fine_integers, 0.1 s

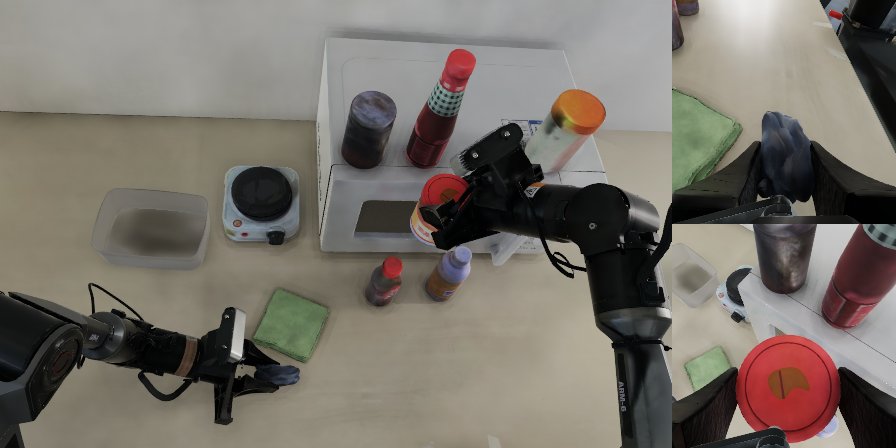R 335 -222 336, 55 37 -75, 57 -82 1, 68. L 182 7 51, -12 -86 -50, -98 4 17, 29. Camera 0 -4 881, 48 -11 -87, -5 -99 10
33485,-22250,33579,-26386,-8329,-10012,6785,18236,725,5102,15851,-14978,7262,2899

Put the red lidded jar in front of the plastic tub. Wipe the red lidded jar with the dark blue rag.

33270,-20959,32721,-25912,-8919,-9726,2780,18187,918,5906,16145,-14818,7333,0
